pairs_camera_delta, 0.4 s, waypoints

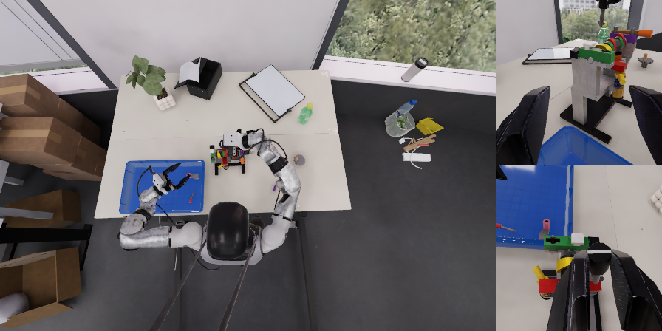R -101 -83 857, -84 4 55, 0 -100 7, 15. L -264 22 886, 74 -62 26, 67 72 -20, 60. Camera 1053, 1 -30 -95

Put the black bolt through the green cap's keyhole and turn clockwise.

R: position x=-37 y=+34 z=-8 rotation rx=-14.1 ry=-10.7 rz=-1.8 grip=-15 | L: position x=+0 y=+0 z=+0 rotation rx=+0.0 ry=-0.1 rz=+0.1 grip=+1
